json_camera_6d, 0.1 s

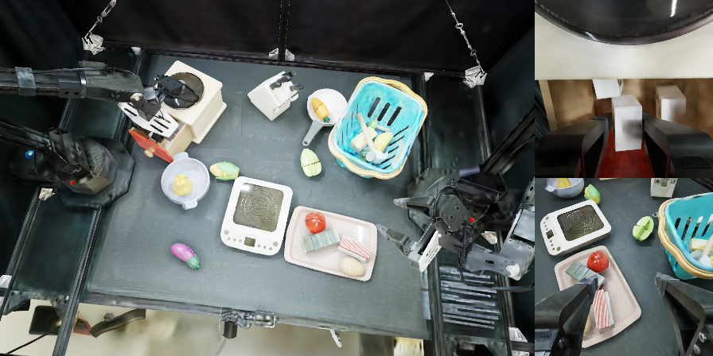R 254 77 709, -67 -34 66, 64 -71 30, 60. L -298 -110 914, -8 32 94, 85 52 -10, 22. Camera 877, 2 -36 -93
{"right": {"position": [0.254, 0.077, 0.709], "rotation": [-0.361, -0.622, -0.694, 0.644, -0.705, 0.297], "gripper": 0.060}, "left": {"position": [-0.298, -0.110, 0.914], "rotation": [0.527, -0.791, 0.311, 0.846, 0.524, -0.103], "gripper": 0.022}}

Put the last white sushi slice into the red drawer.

{"right": {"position": [0.254, 0.077, 0.709], "rotation": [-0.362, -0.622, -0.695, 0.644, -0.705, 0.296], "gripper": 0.061}, "left": {"position": [-0.301, -0.105, 0.923], "rotation": [0.523, -0.785, 0.333, 0.846, 0.525, -0.092], "gripper": 0.000}}
